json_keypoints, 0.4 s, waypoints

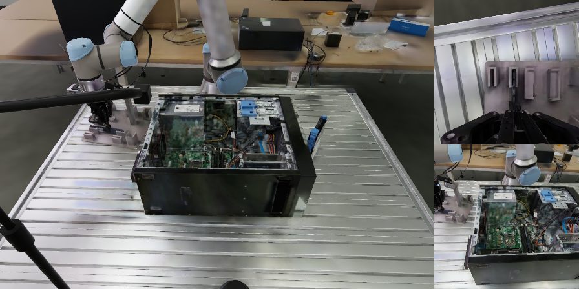R 283 -399 34, 0 0 -100, -99 16 0, 3. Camera 1095 35 688, -75 -2 -67, -3 100 0
{"arm": {"points": [283.1, -398.9, 153.7, 294.4, -401.1, 33.7, 271.3, -397.3, 33.7]}}

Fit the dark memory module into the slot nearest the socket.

{"arm": {"points": [283.6, -398.7, 297.4, 293.0, -400.9, 177.3, 273.1, -397.6, 177.4]}}
